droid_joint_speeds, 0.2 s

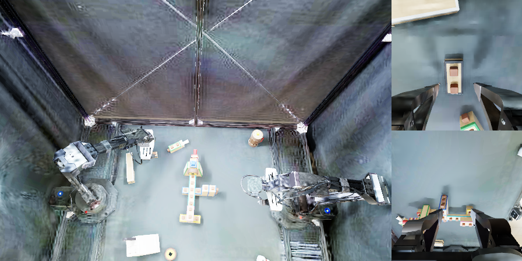R joints -1 -41 29 1 82 -1, -2 -258 268, 0 32 -95, -100 -1 0, 47. L joints 46 7 29 1 51 -137, 248 223 40, 3 -2 -100, 100 2 3, 52. Camera -220 6 1246, 44 0 -90, 3 -100 2

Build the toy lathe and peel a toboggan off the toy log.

[0.02, -0.01, 0.00, -0.02, -0.01, 0.02, 0.22, -0.01, 0.07, 0.03, 0.03, -0.10, -0.04, 0.16]
